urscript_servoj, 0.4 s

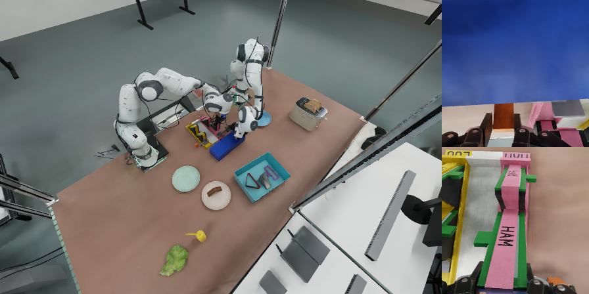R joints 95 26 -30 -108 31 119 -130, 175 43 130, -27 -2 -96, 2 100 -3, 45. L joints -37 29 -9 -116 -29 107 -25, 215 122 68, -71 2 -70, -4 -100 1, 24. Camera 871 -572 1204, -40 38 -83, 68 73 0
servoj([1.6534, 0.4520, -0.5206, -1.8931, 0.5454, 2.0848, -2.2661]) # right
rq_move(120) # right
servoj([-0.6486, 0.5109, -0.1531, -2.0227, -0.5040, 1.8744, -0.4314]) # left
rq_move(181) # left

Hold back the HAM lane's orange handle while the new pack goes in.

servoj([1.6429, 0.5035, -0.5003, -1.9052, 0.5765, 2.1385, -2.2883]) # right
rq_move(240) # right
servoj([-0.6546, 0.5132, -0.1495, -2.0254, -0.4908, 1.8839, -0.4357]) # left
rq_move(254) # left
